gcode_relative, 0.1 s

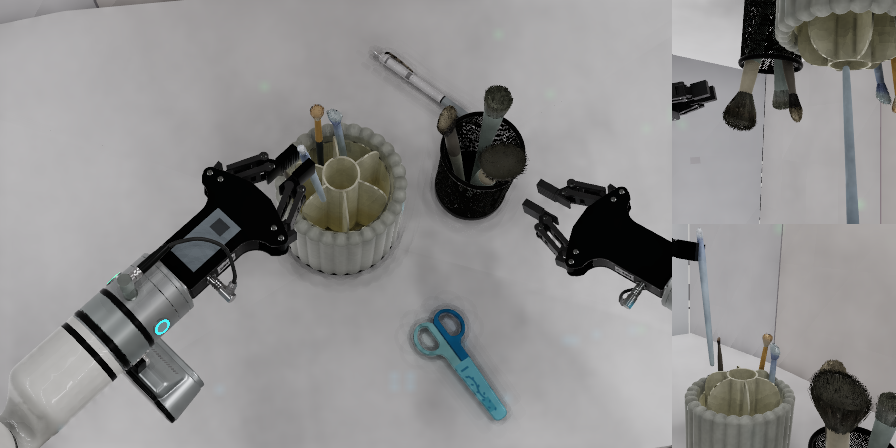R 387 -186 145, 71 65 -29, 69 -71 10, 19. L 405 37 267, 61 -79 -8, 79 61 -4, 6. Camera 96 49 1029, 32 -5 -95, -14 -99 0

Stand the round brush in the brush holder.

T1 G91 G1 X4.4 Y3.1 Z-2.0 A0.1 B0.1 C0.0 S30.9
T2 G91 G1 X0.3 Y0.1 Z-13.0 A0.1 B-0.2 C-0.1 S0.0
